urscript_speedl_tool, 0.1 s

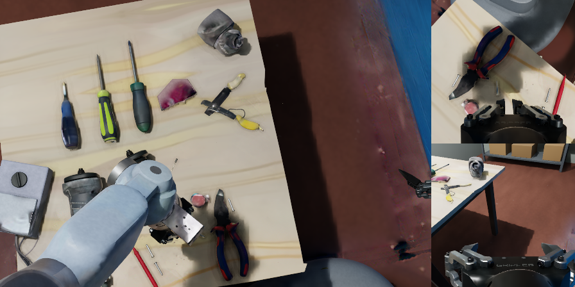R 416 1148 268, -51 60 62, 79 4 61, 103. L -68 1172 112, 14 98 -11, -64 1 -77, 14. Camera 1242, 0 97 25, 100 0 0

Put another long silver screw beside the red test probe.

speedl(in_tool([0.000, 0.000, 0.000, 0.00, 0.00, 0.00]), a=5) # right
rq_move(0) # right
speedl(in_tool([-0.009, -0.026, 0.000, 0.01, -0.04, -0.09]), a=5) # left
rq_move(221) # left
